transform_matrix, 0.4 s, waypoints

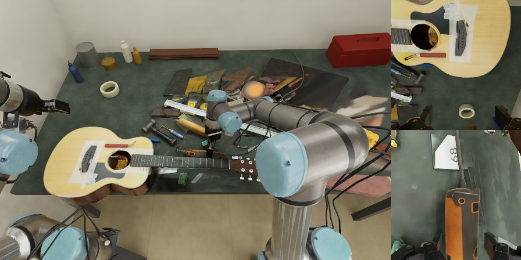R 406 -63 27, -37 8 -93, -91 20 38, 63. L 373 457 405, 46 0 -89, -1 100 0, 88. Camera -81 -16 954, 56 2 -83, 0 -100 -2
right matrix: -0.212 -0.906 -0.367 0.406 -0.977 0.196 0.080 -0.063 -0.001 0.376 -0.927 0.027; gripper: 0.063
left matrix: -0.886 -0.005 0.463 0.373 -0.004 1.000 0.003 0.457 -0.463 0.000 -0.886 0.405; gripper: 0.088

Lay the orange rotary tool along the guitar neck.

right matrix: -0.211 -0.906 -0.367 0.407 -0.978 0.195 0.080 -0.063 -0.001 0.376 -0.927 0.030; gripper: 0.009
